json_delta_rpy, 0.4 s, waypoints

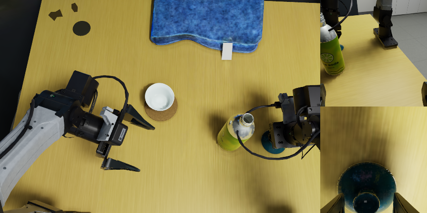R 261 -285 42, 20 2 -98, 13 -99 0, 48. L 178 88 191, -26 -93 -24, -96 27 1, 97. Camera 30 49 845, 35 0 -94, 4 -100 1

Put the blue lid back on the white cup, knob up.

{"right": {"position": {"x": -5.3, "y": 1.1, "z": -9.2}, "rotation": {"roll": -0.1, "pitch": 1.2, "yaw": 0.4}, "grip": 0.19}, "left": {"position": {"x": -0.1, "y": 0.1, "z": 0.0}, "rotation": {"roll": 0.0, "pitch": 0.1, "yaw": 0.0}, "grip": 1.00}}
